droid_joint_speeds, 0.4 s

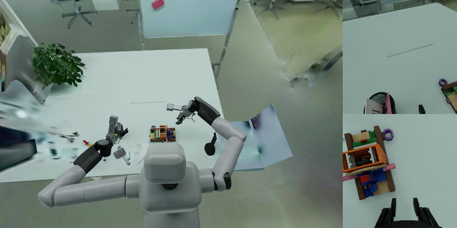R joints 71 36 -80 -77 28 47 54, 510 -86 114, 11 37 -92, 96 -29 0, 33. L joints -86 95 111 -127 -84 18 19, 433 308 184, 76 -17 -63, -28 -96 -7, 64. Camera -170 4 1345, 51 -3 -86, -6 -100 0

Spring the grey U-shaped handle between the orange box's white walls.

[0.00, 0.00, 0.00, 0.00, 0.00, 0.00, 0.00, 0.53, 0.27, 0.49, -0.34, 0.33, 1.19, 0.29, -1.28, 0.01]
